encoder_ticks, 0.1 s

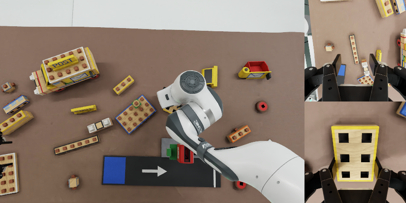R joints 8 32 20 -102 -14 132 -118, 589 -113 8, 0 0 -100, 44 90 0, 64. L joints 4 -31 -6 -132 -3 101 -94, 389 409 293, -1 0 -100, 99 12 -1, 57. Camera 450 10 878, 15 -2 -99, 0 -100 2
2135,2407,2278,890,1891,3550,700,64,2092,1690,1983,549,2010,3194,976,57

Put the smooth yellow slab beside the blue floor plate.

2135,2407,2279,890,1891,3551,700,31,2092,1690,1983,549,2010,3194,976,57
